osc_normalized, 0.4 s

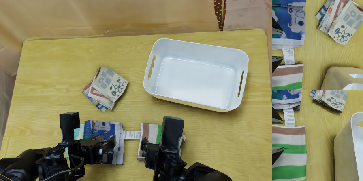R 227 -20 93, 28 43 -86, 25 -89 -37, 44. L 181 124 97, 50 -14 -86, 26 -92 31, 43. Camera 218 -135 860, 18 29 -94, 38 -90 -20

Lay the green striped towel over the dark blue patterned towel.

[0.077, -0.248, -0.001, -0.027, -0.002, -0.033, 0.17, 0.105, -0.248, -0.012, -0.044, -0.011, -0.036, 0.17]
